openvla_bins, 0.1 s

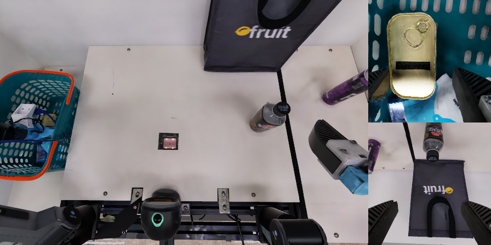R 265 12 253, 4 -55 83, -100 -1 4, 96. L -565 36 701, -12 1 99, 99 3 12, 77. Camera 731, -1 -28 -96

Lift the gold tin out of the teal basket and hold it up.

128 128 128 128 128 128 255 128 128 130 128 128 128 203
